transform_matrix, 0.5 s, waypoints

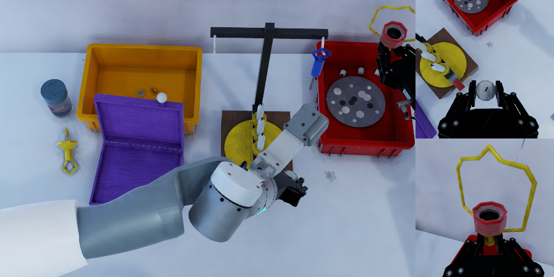R 710 -215 210, 93 36 -10, 36 -93 0, 17. L 450 -27 213, 46 -41 -79, -67 -74 0, 29. Camera 97 94 1056, 44 1 -90, 3 -100 0
right matrix: 0.087 0.364 0.927 0.710 0.038 -0.931 0.362 -0.215 0.995 0.004 -0.095 0.210; gripper: 0.017
left matrix: 0.584 -0.668 0.461 0.450 -0.526 -0.744 -0.411 -0.027 0.618 -0.002 -0.786 0.213; gripper: 0.029

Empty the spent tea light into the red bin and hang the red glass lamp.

right matrix: -0.194 0.314 0.929 0.711 0.677 -0.643 0.358 -0.215 0.710 0.699 -0.088 0.212; gripper: 0.000
left matrix: 0.584 -0.667 0.462 0.450 -0.526 -0.745 -0.411 -0.027 0.618 -0.003 -0.786 0.213; gripper: 0.023
